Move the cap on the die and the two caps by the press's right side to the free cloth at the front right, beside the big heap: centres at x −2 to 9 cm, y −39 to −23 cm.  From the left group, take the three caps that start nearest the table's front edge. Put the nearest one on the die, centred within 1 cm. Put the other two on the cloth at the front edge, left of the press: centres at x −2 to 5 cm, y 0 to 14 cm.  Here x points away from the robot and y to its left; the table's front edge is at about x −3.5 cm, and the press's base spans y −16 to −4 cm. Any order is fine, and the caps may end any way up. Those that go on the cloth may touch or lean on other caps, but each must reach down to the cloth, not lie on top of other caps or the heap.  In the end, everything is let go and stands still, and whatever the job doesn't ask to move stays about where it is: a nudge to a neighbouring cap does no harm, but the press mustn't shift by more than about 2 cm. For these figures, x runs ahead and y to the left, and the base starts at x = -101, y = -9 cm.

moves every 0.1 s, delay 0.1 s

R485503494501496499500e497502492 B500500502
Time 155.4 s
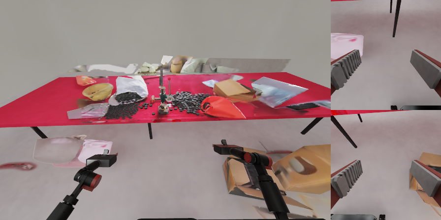C538 R597681374498570572600503500071e601639246 L402688362500566575600501499071e397641234 E500537

R446508479505487496500e491506472 L497497502
R397510454510477496500e484508448 L497497502
R365501429513471500500e480504432 L498497501
R360485415514472505500e480498430 L498497501
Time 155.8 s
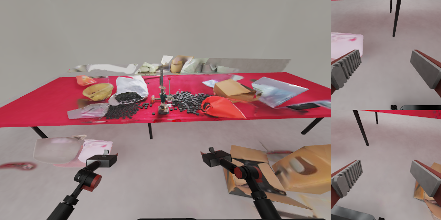C538 R556683354476559577595497532071e596640230 L402688362500566575600501499071e397641234 E500537

R383473420512479508500e483493441 L498498502
R430476448507489506500e489493464 L499499501
R477489482502497502500e496497488
R499498500
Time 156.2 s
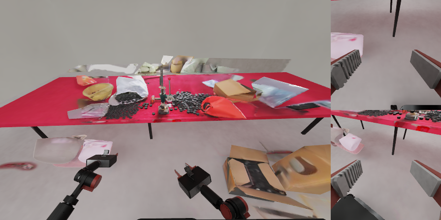C538 R521673330455547576586500551071e591639211 L402688362500566575600501499071e397641234 E500537

R503500503
R503500503
R503501503
R503500503
R502500502
hold
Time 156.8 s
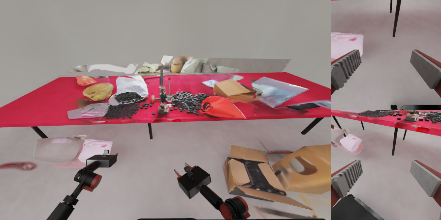C538 R521674330456547576586500551071e591639211 L402688362500566575600501499071e396641233 E500537

hold
L524494497504509500500e493499492
L578479481512529498500e479497474
L614466457517540494500e470493462
L590471454513530492500e476493469
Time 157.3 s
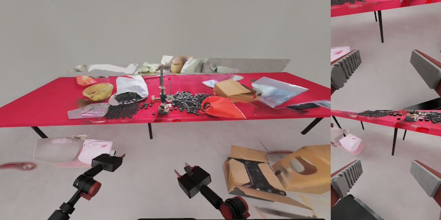C538 R522674330456548576586500551071e591639212 L432678353531552579593501463071e391640227 E500537

L536489477505511496500e490496487
L505501495
hold
hold
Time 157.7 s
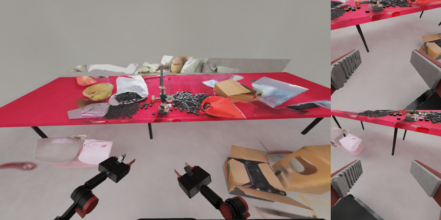C538 R522674330456548576586500551071e591639212 L441675347541547578589499454071e387639222 E500537

hold
B505500500
B510500500
B515501500
B518501500
B518501500
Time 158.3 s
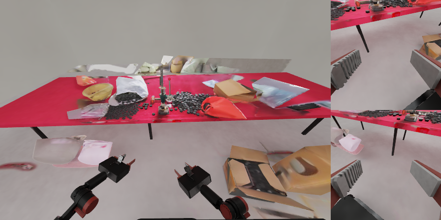C537 R522675336455548576586500551071e592640218 L441676352540547578589499455071e388639225 E500537

B518501500
B518501500
B518501500
B519501500
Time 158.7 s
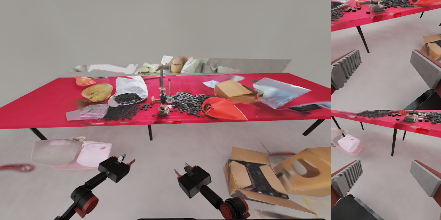C537 R522674340456548576586500550071e591639221 L441675357541547578589499454071e387639231 E500537

B519501500
B519501500
B518501500
B518501500
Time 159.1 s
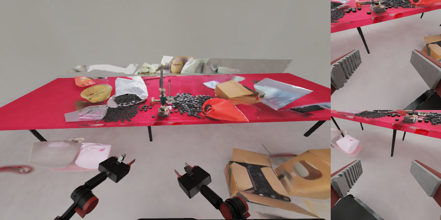C537 R522672335455548575586500552071e592637217 L441673351540547579589499455071e388636224 E500537

B518501500
B518501500
B519501500
B519501500
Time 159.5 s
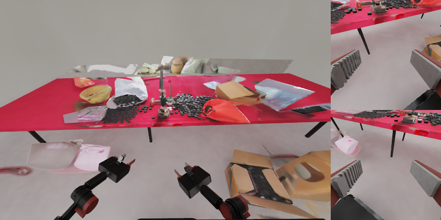C537 R518672335456548576587500550071e586637215 L438673352542547578588499453071e382636227 E500537

B519501500
B518501500
B518501500
B518501500
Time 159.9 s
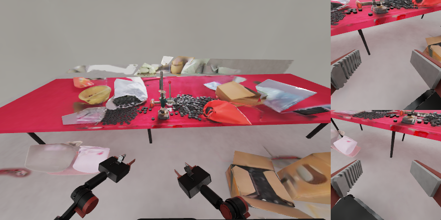C537 R521674335456548576586500551071e591639216 L441675352541547578589499454071e387639226 E500537

B518501500
B518501500
B518501500
B518501500
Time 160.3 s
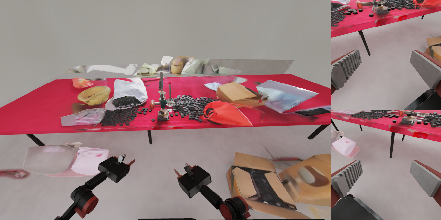C537 R519673333456548576586500550071e588638214 L439674350541547578589499454071e384638224 E500537

B519501500
B519501500
B519501500
B518502500
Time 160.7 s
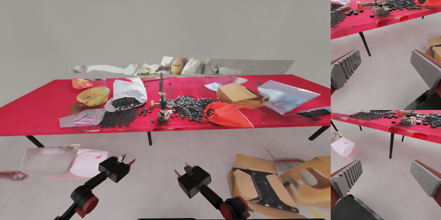C538 R522673335455548576586500551071e592638216 L441674351540547578589499455071e388637224 E500537

B518502500
B518501500
B518501500
B519501500
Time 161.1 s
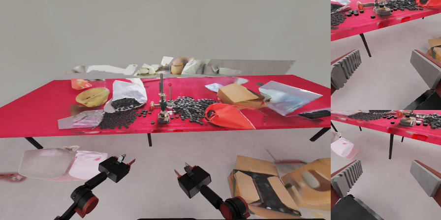C537 R519670334455548576586500551071e588635216 L438671351541547578589499454071e384635224 E500537

B519501500
B519501500
B518501500
B518501500
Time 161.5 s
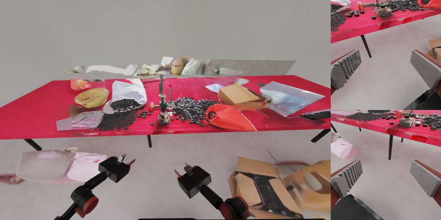C537 R519674335455548576586500551071e589639217 L439675352541547578589499454071e385639226 E500537

B518501500
B518501500
B518501500
B518501500
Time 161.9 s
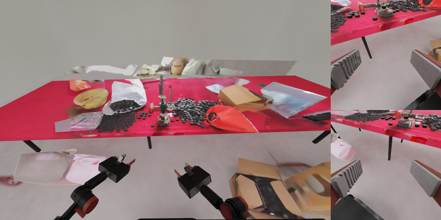C537 R520671334456548576587500550071e588636215 L439672351541547578589499454071e384636225 E500537

B518501500
B519501500
B519501500
B519501500
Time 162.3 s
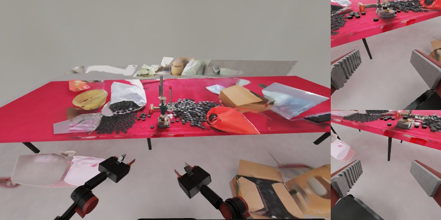C538 R521673334456548576586500550071e590638214 L440674350541547578589499454071e386637224 E500537

B519501500
B518501500
B518501500
B518501500
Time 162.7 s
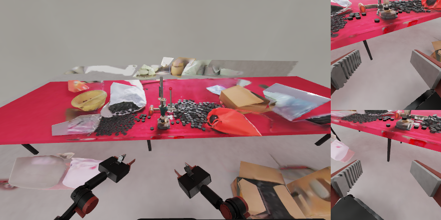C537 R519678332456548576587500550071e587643213 L438679350541547578588499453071e383643224 E500537

B518502500
B518502500
B518502500
B519501500
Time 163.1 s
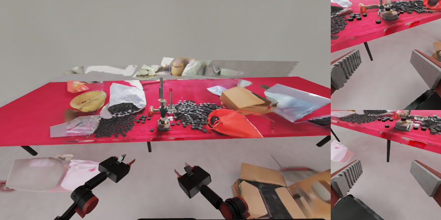C537 R516675337456548576586500551071e586640218 L436676354541547578589499454071e382640227 E500537

B519501500
B519501500
B518501500
B518501500
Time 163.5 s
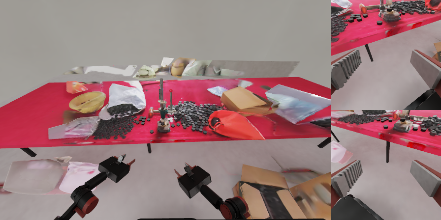C537 R521671337456548576586500551071e590636218 L440672353541547578589499454071e386635227 E500537

B518501500
B518501500
B519501500
B519501500
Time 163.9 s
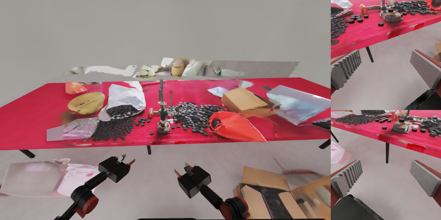C537 R519671336456548576586500550071e588636217 L439672353541547578589499454071e384635227 E500537

B519501500
B518501500
B518501500
B518501500
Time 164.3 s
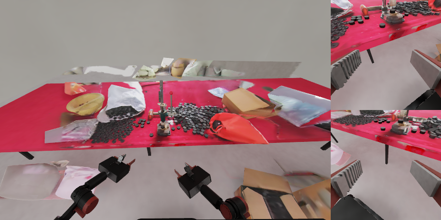C537 R521674332456548576586500550071e591639213 L441675349541547578589499454071e387639223 E500537

B518501500
B518501500
B518501500
B518501500
